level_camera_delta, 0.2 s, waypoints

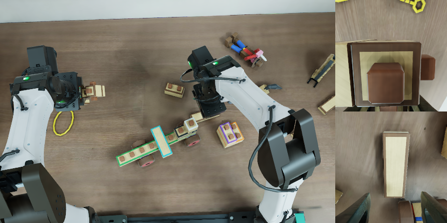R 120 822 318, -1 100 0, 32 0 -95, 46. L -255 757 341, 15 92 37, -8 -36 93, 31. Camera 896, 0 94 35, 100 0 0

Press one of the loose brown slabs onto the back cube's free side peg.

R500520500500500500501 L500500500500500500469
